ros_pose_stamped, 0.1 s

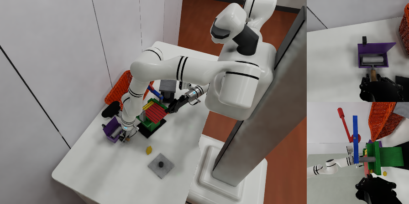R 232 97 140, 49 87 -3, -1 -3 -100, 5. L 392 248 20, 21 -3 -98, -17 -98 0, 31. Camera 59 662 912, 25 -59 -77, -92 -39 0
right_pose: {position: {x: 0.2318, y: 0.0965, z: 0.1397}, orientation: {x: -0.693, y: 0.180, z: -0.180, w: 0.674}}
right_gripper: {position: 0.0046}
left_pose: {position: {x: 0.3924, y: 0.2481, z: 0.0203}, orientation: {x: 0.991, y: -0.086, z: 0.105, w: 0.008}}
left_gripper: {position: 0.0307}

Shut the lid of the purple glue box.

right_pose: {position: {x: 0.2318, y: 0.0966, z: 0.1394}, orientation: {x: -0.694, y: 0.183, z: -0.178, w: 0.674}}
right_gripper: {position: 0.0216}
left_pose: {position: {x: 0.3909, y: 0.2487, z: 0.0310}, orientation: {x: 0.991, y: -0.087, z: 0.105, w: 0.008}}
left_gripper: {position: 0.0318}
